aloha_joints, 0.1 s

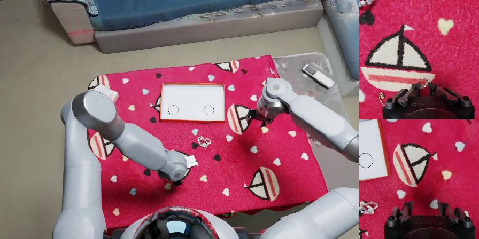R joints 22 31 -77 98 162 -38 67, 442 -302 164, 0 0 -100, -20 -98 0, 49. L joints -21 -82 111 -108 -120 30 -32, 252 24 12, 0 -1 -100, -94 -35 0, 18. Camera 58 -13 1292, 34 1 -94, -1 -100 -2
[-0.374, -1.425, 1.935, -1.887, -2.097, 0.526, -0.555, 0.18, 0.386, 0.546, -1.351, 1.715, 2.829, -0.658, 1.175, 0.48]

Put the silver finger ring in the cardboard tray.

[-0.391, -1.419, 1.932, -1.901, -2.103, 0.531, -0.553, 0.00, 0.386, 0.546, -1.351, 1.715, 2.829, -0.658, 1.175, 0.49]
